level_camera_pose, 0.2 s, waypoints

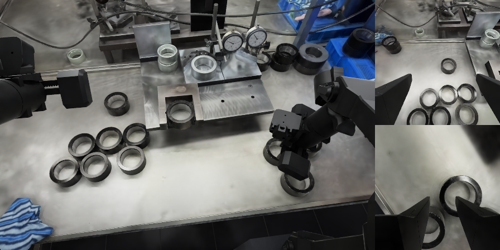R 236 551 272, -24 97 7, 41 3 91, 34. L -268 349 312, -7 65 76, 100 -1 9, 86. Camera 632, -1 84 54, 100 1 0
R559638318476597507541503591034 L433587328493565576600499509086

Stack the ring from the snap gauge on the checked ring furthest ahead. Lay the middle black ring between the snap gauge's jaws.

R561639316477597507543503590034
